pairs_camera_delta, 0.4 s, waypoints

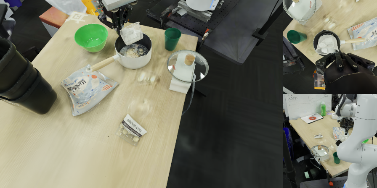R -85 -242 599, 4 52 85, -85 47 -24, 6. Camera 577, -1 -47 -88

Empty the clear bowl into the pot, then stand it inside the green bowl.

position x=+10 y=-8 z=-3 rotation rx=+0.5 ry=-0.3 rz=-1.1 grip=-6
